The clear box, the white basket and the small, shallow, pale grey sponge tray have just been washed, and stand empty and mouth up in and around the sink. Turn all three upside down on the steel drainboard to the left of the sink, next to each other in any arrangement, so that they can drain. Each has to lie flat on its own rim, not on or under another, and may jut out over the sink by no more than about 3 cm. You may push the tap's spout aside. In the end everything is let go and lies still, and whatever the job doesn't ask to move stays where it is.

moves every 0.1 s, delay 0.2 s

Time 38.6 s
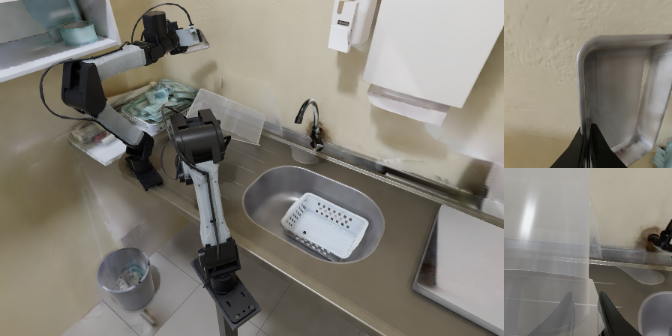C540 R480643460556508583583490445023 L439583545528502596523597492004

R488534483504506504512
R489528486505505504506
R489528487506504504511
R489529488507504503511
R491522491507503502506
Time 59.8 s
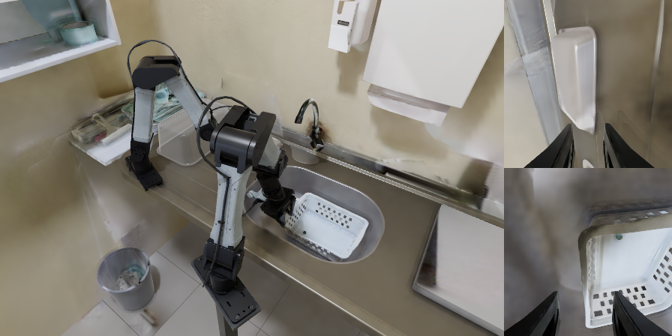C540 R530689408538592492560482578042 L501673491552554566462584461026

L509480502502499492500
L509481502502499492500
L509482502502499493500
L507487502501499495500
L505492501501499497500
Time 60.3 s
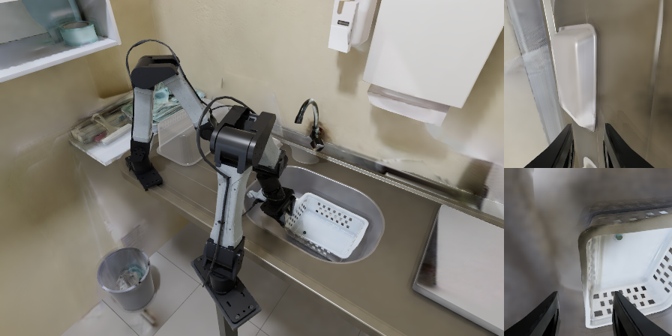C540 R530689408538592492560482578042 L501672491552554566462584461026

L503496500
hold
hold
hold
hold
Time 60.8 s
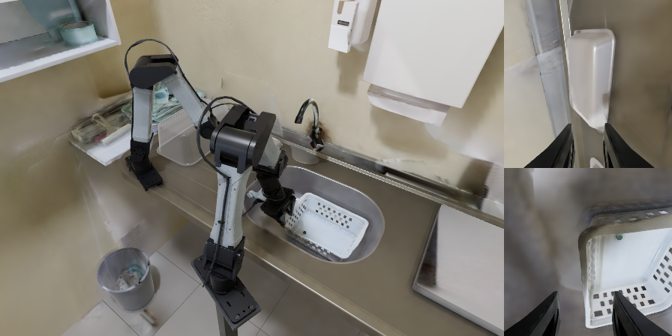C540 R530689408538592492560482578042 L503669491553551568466586462026

R500503500 L499492501495501499500
R501506501 L498483502491501498500
R502509501 L493472507485502497500
R502510501 L489468512481502497500
R502508501 L486480511482502500500
R502507501 L482490511481503504540
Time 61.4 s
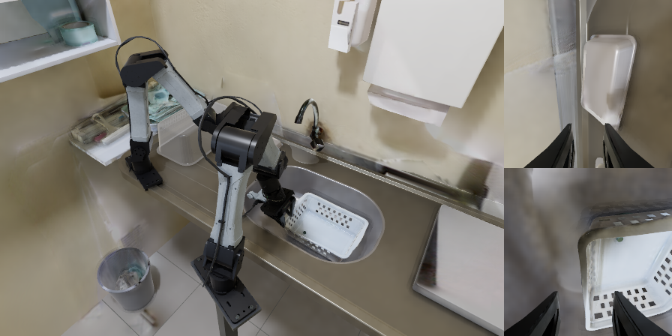C540 R530690409538592492560483578042 L503660492557552564472585456026

R503508500 L479496511480504506540
R503508499 L477496512480504506536
R503509499500499500500 L474487514479503503516
R502509499 L475484509479504502509
R502509499 L475486506479505502500
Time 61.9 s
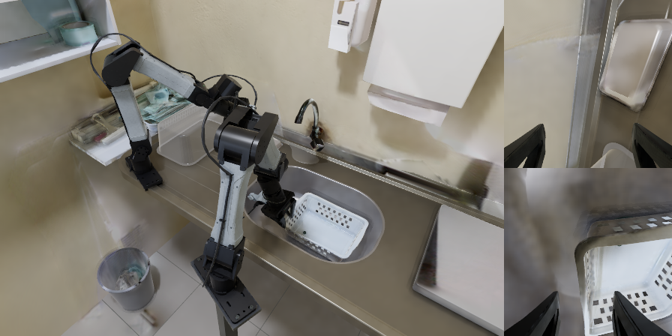C540 R531692409538592492560482578042 L497648502558560555477577440075

R504516496 L473487504478505501500
R507522495 L471488502477505501500
R508525494 L472490500478505501500
R508523495 L471487499477506500500
R507519497 L470486498477506499500
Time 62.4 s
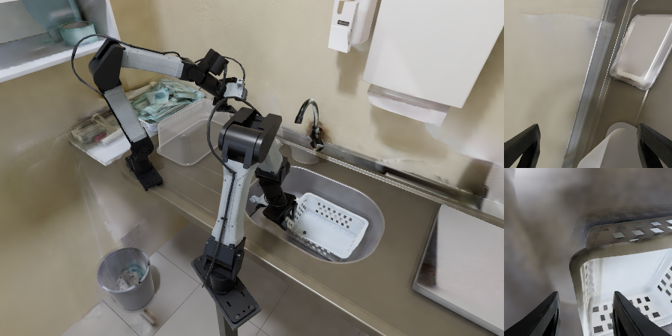C540 R533697410538592492561482577042 L487637511559567544482564425080

R506515498 L470487497478507499500
R504512497 L470486494478507498500
R502509496 L471487490478508497500
R501507496 L473489489479508496500
R500506495 L482497486482508497500
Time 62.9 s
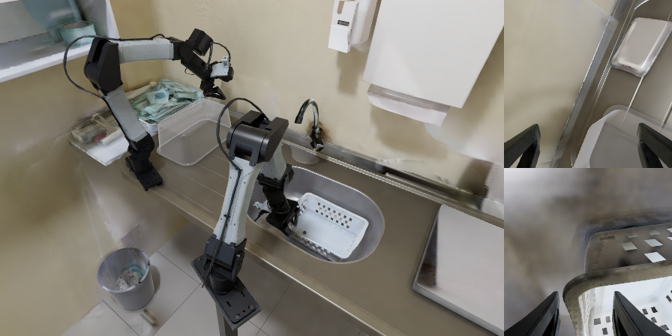C540 R535703409538592492560482578042 L476627518562572531488548413080

R499505494498498500486 L486501484484508497500
R499504494498499500486 L489503486485508498500
R499504494498499501492 L489501489486507497500
R499504494 L490500493487505497500
R499504494 L492503491488506497500
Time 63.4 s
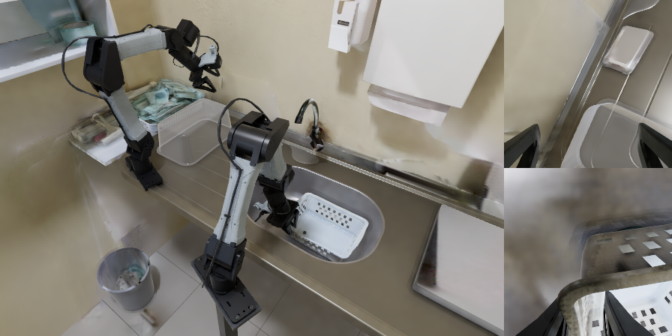C540 R536703410538592493560481578029 L468621519566572521489537408080

R499503496 L494504490488506497500
R499501498 L494504491489506497500
L495503492489505497500
L495502492490505497500
L497503492491505498500
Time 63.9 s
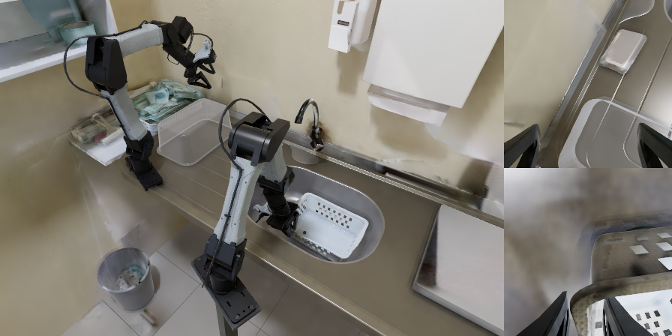C540 R535705408537592492559483579029 L463619520568571516490532406080

R500500500500500500472 L499505491492505498500
R500500500500500500472 L501506491492505498500
R500500500500500500490 L502507491493504498500
R500500500500500500493 L501507492493504499500
R500500500500500500493 L501507493493504499500
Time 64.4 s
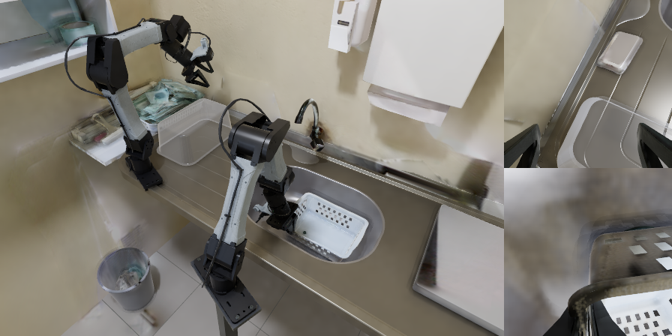C540 R535705408538592492559482579008 L462618520569571514489529405080

R500500500500500500493 L501507494494503499500
L501504496496502499500
L501500497
L500500498
hold
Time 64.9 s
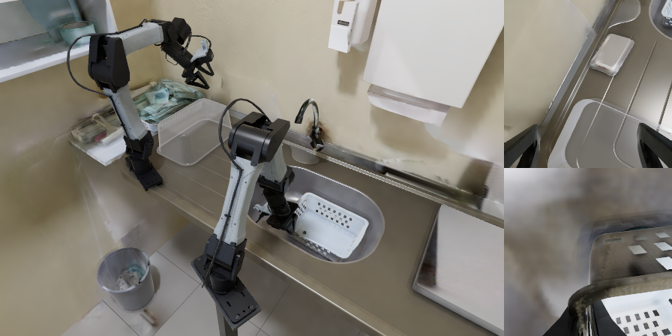C540 R536704408538592492559482578008 L462620518570571508487524404080

hold
hold
R500500500500500500514
R500500500500500500514
R500500500500500500512
hold
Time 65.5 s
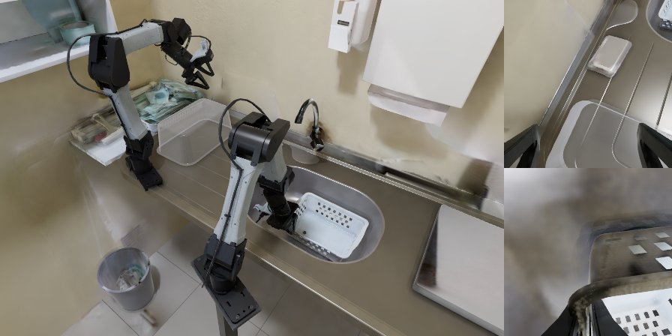C540 R536705409538592493559482578015 L462620518571570507486523404080

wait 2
R502502499
R504504498
R505505497
R504505497
R503504499
R502503500501499499479
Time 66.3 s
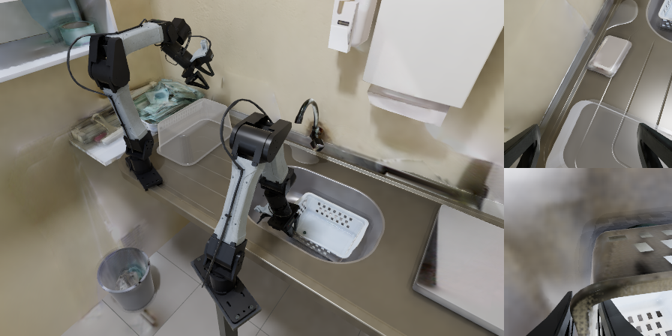C540 R536705407537592492560483578021 L462620518571570507486523404080

R502502501501499499479
R501502500500500500493
R501502500500500500494
R500502500500500500494
hold
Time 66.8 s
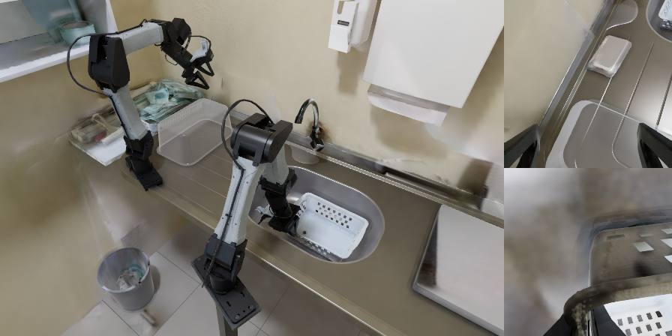C540 R537706407538592493559482578007 L462620518571570507486523404080

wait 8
R500487499
R500473499
R496451499503503497494
R492432500508507493494
R489423499514511488494
R485424497517514485494
R483432491518515484494
R484437488519517484494
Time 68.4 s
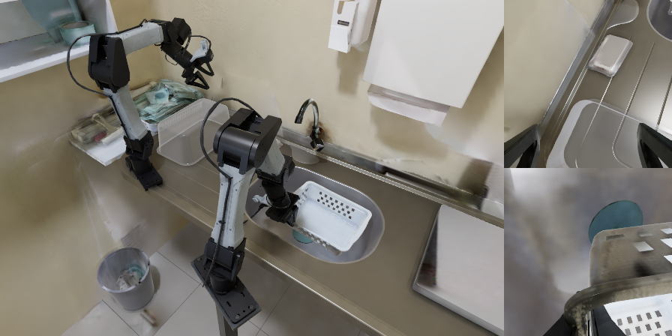C540 R534689407541591498562474574008 L462620518570571507486524404080

R486440488521517483494
R488440489523516483494
R489442492525514483494
R491442493526513484494
R492443498528511484494
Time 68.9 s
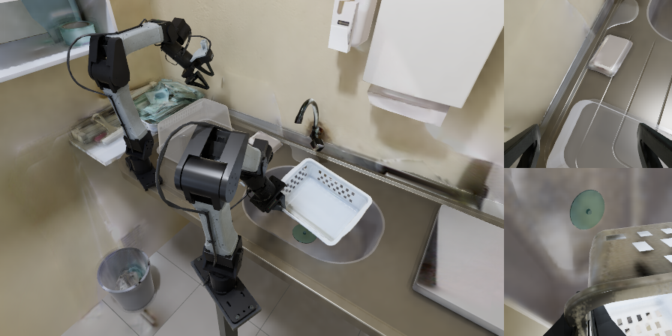C540 R525668403554583512565449556008 L462620518570571507486524404080

R493444501529509485494
R493444507530508486494
R492443512530507486494
R491441520531506487494
R489439527533505488494
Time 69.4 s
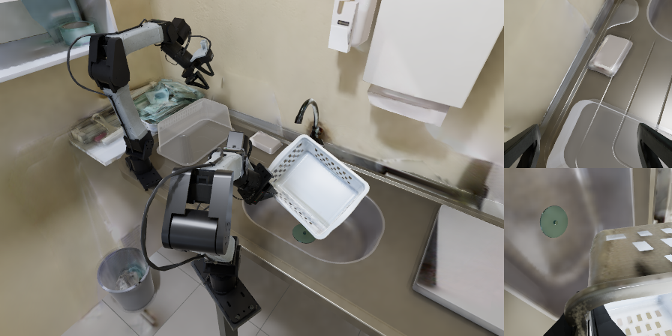C540 R518651404565569533559428535007 L462620518570571507486524404080

R486434536537505490494
R482428544541505491494
R489437536535506493494
R488443532532507495494
R487445528531507497494
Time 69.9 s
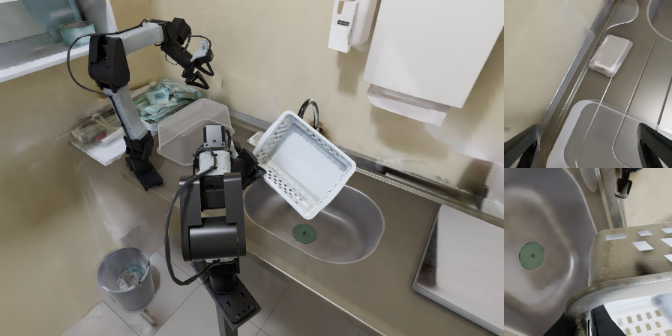C540 R509639414569552551551416517007 L462620518570571507486524404080

R479443532532505498494
R485448525529505499494
R484448522529506500494
R480448521530506501494
R472445524531505501494
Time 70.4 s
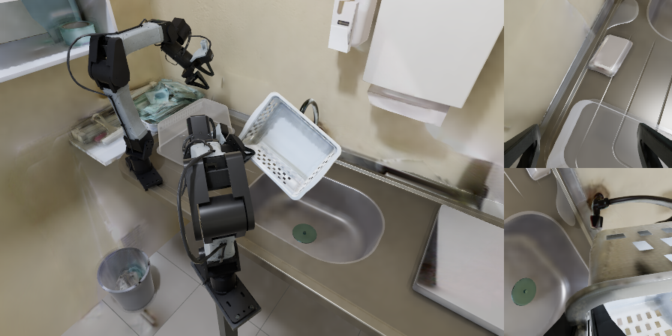C540 R502631425570539560548412501007 L462620518570571507487524404080

R479450518528505502494
R479449515528506504494
R476448513529506505494
R468446515530505506494
R476453510526505506494
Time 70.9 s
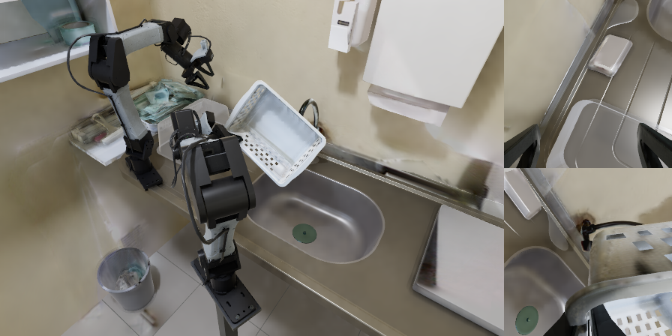C540 R492624433569527567547413487007 L462620518570571507486524404080

R477453508527506508494
R475452508528506510494
R467451511529505511494
R476457507525505511494
R479460509526506513494
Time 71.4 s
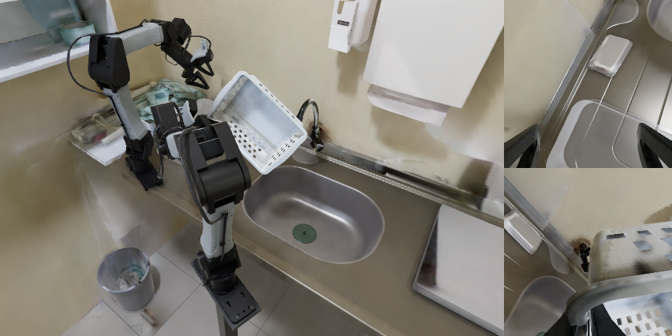C540 R479617440567516572550418472007 L462620518570571507486524404080

R478461513528506516494
R478464513526506516494
R480470520527505518494
R485474525529505520494
R491475521526505519494
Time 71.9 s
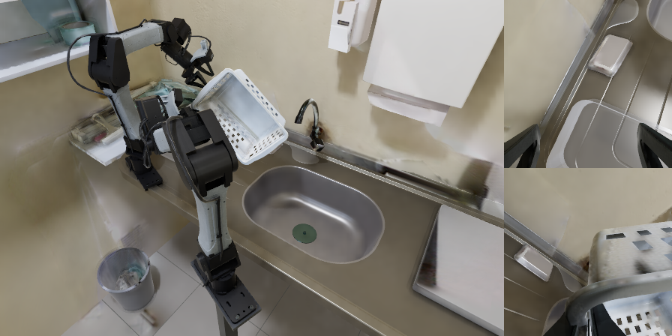C540 R468613447566509574557429458007 L462620518570571507486524404080

R496481524526505519494
R502482528527505520494
R504482529527505520494
R506489531527503519494
R506490532528502518494
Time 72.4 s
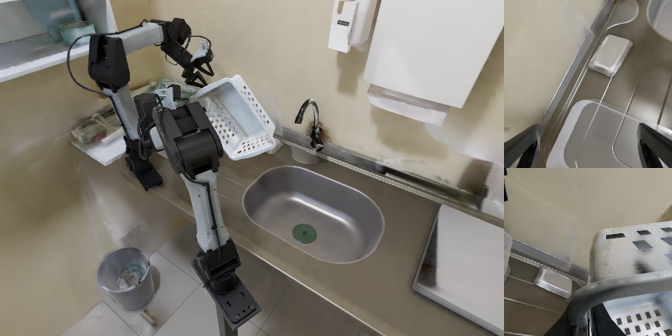C540 R464616458568505573564447444007 L462620518570571507486524404080

R507489532528501518494
R510491532529500518494
R512492531530500517494
R512491529530500517494
R513493527530499515494
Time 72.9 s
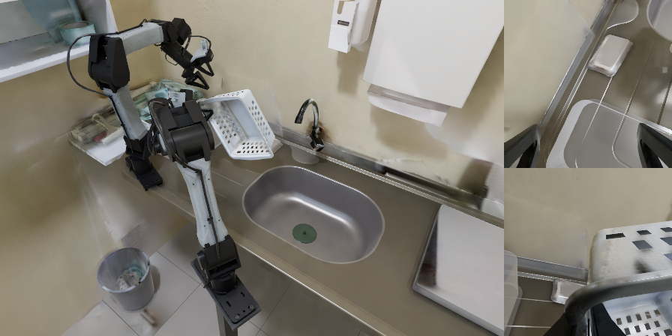C540 R468625471571501571567467433007 L462620518570571507486524404080

R513491522529499514494
R512488518528498513494
R510484515525498511494
R506479511522498510494
R502484507517498507494
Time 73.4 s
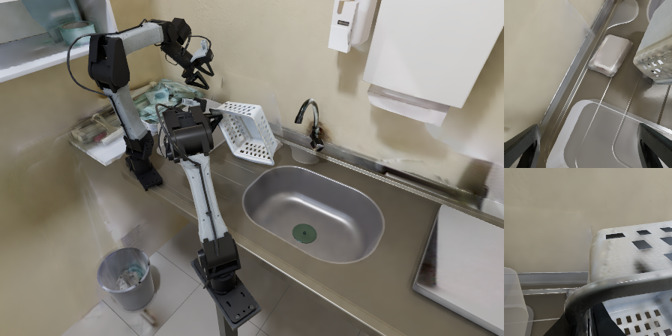C540 R475634481572495569568488428007 L462620518570571507486524404080

R498487503514498506494
R497490502511498505494
R497493502509498504494
R497494503508498503494
R497497503507498503494
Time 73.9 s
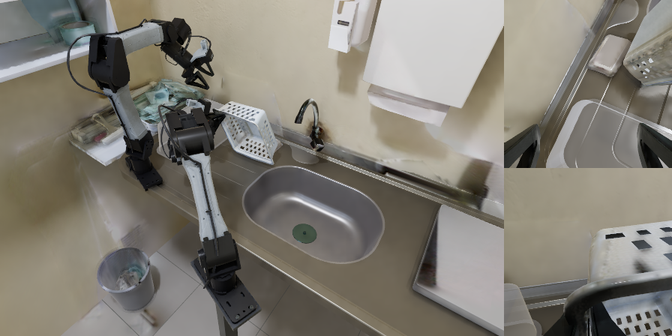C540 R477634482573491568568499427007 L462620518570571507486524404080

R496500503506498502494
R496501503505498502494
R496501503504498502494
R496500503502498501494
R496500504
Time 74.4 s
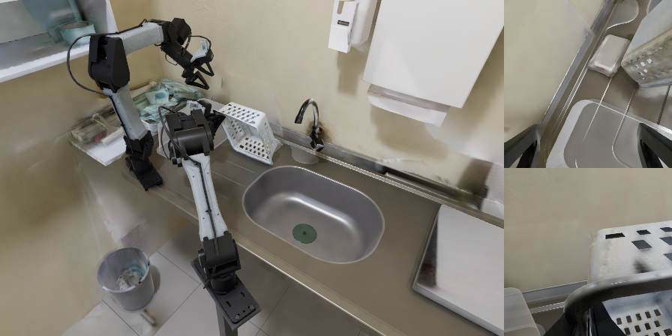C540 R477634482573489567568504427007 L462620518570571507486524404080

R496500504
R496500504
R496500503
R497500502
R498500502
hold
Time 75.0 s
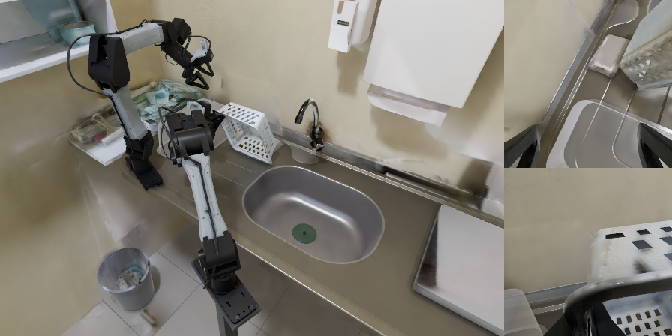C540 R476635482573489568569506427007 L462620518570571507486524404080

hold
hold
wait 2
R498501496500500500509
R495503492501499501500
R494505489
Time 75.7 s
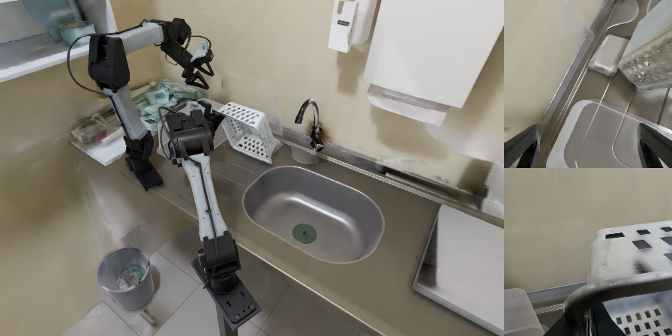C540 R476635483572489568569506428007 L462620518570571507486524404080

R493507486
R491508485501499501500
R492508485
R495505488
R497503491
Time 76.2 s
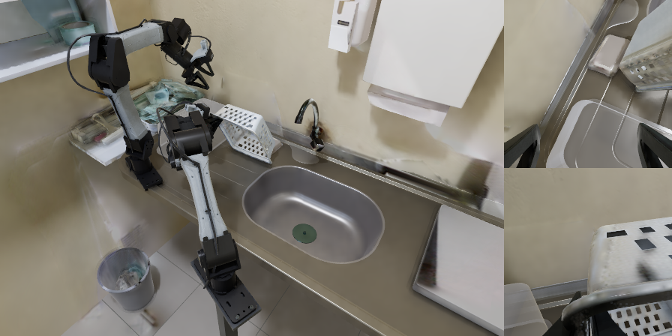C540 R474636481571488570571507430008 L462620518570571507486524404080

R492508483496498503514
R486513474491495505507
R482519468490494505500
R480508469496494506500
R483505471500496506500
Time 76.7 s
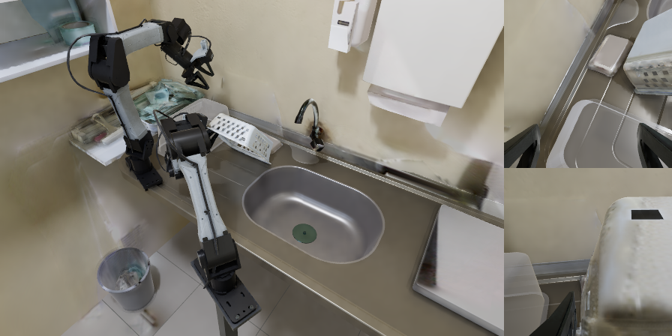C540 R471647476567496574574498433017 L462620518570571507486524404080

R490501478502498505500
R491503479503498504511
R491504480505497504511
R490509478504496503506
R489516479505497504512
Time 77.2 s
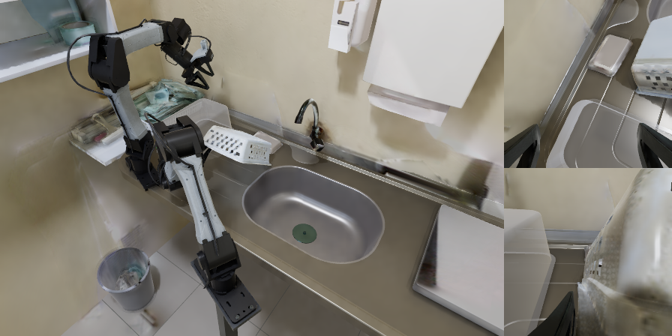C540 R464657467561505579579492440023 L462620518570571507486524404080

R490522480505500505512
R494514484506501506506
R497513484503503509511
R499512483500505511511
R499515483495505514506
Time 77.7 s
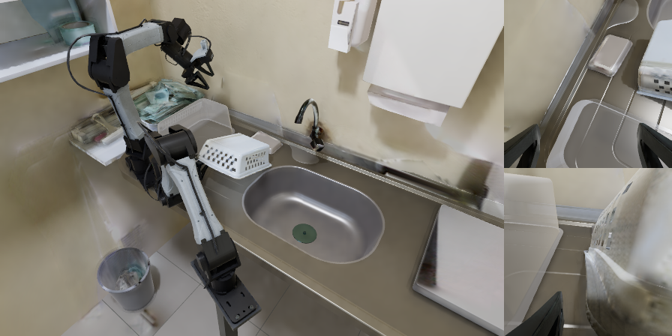C540 R459669461555509583583489445040 L462620518570571507486524404080

R499514482491505515500
R494508478488504512500
R489506474488503510500
R485503470487502509500
R484501468487502509500
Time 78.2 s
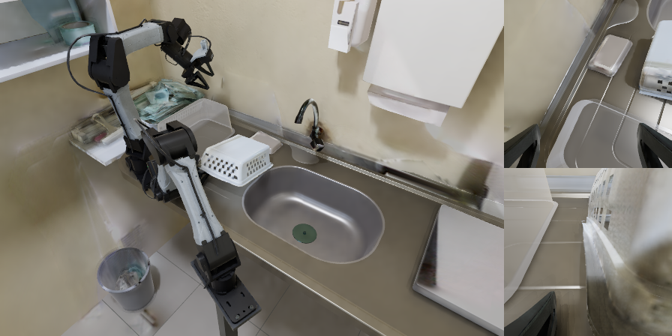C540 R458677456556526579582497443048 L462620518570571507486524404080

R487495469486502508500
R489489472486502508500
R493476476486502509500
R494464480487502509500
R496445485487502510500
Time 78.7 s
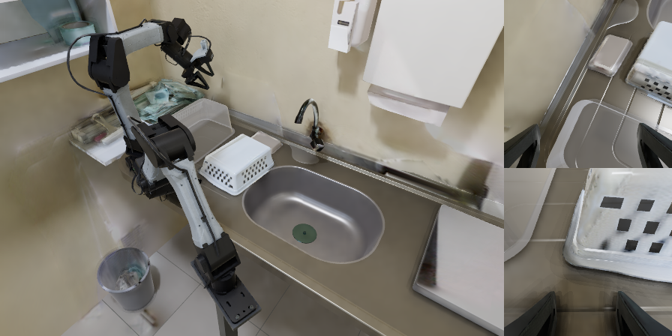C540 R451679447552546572582496443048 L462620518570571507486524404080

R496431490488501511500
R499445492492501508500
R504465492496501503500
R509486492
R509492495
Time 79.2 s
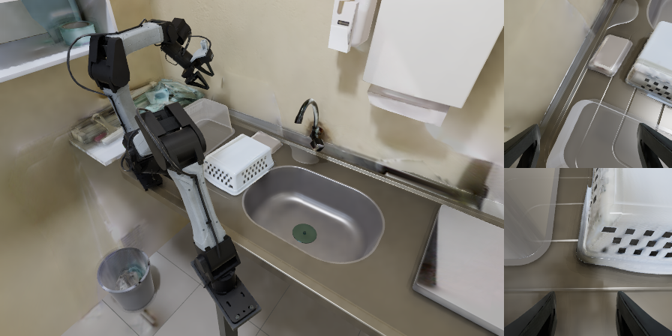C540 R447663443544564563582499443048 L462620518570571507486524404080

R506489499
R506488501504501499500
R505487503504501500500
R504487503504501500500
R502488503504501500500
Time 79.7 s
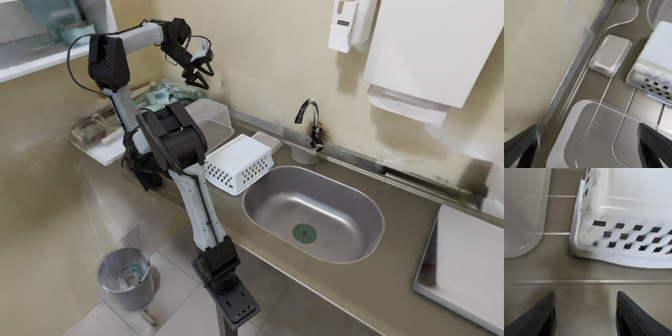C540 R448664441545567559582495443048 L462620518570571507486524404080

R501491502503500499500
R501495501
R500498501
hold
hold
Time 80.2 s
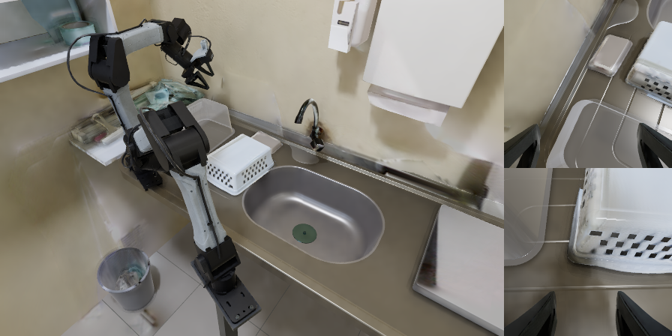C540 R449661442545565561582497442048 L462620518570571507486524404080

hold
hold
hold
hold
hold
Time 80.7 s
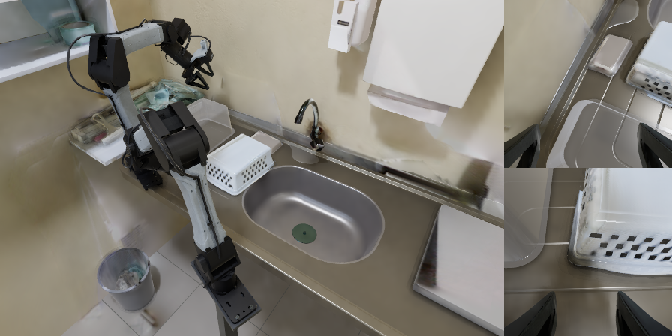C540 R449660442545565561582497442048 L462620518570571507486524404080

hold
hold
hold
hold
hold
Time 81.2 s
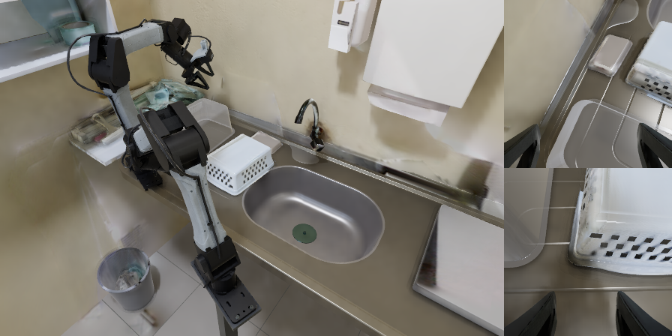C540 R449660442545565561582497443048 L462620518570571507486524404080

hold
hold
hold
hold
hold
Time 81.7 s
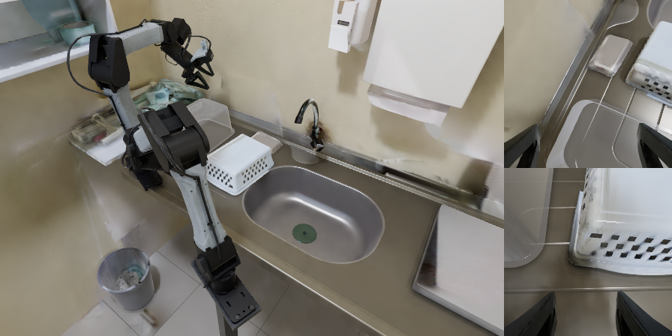C540 R449660442545565561582497443048 L462620518570571507486524404080

done
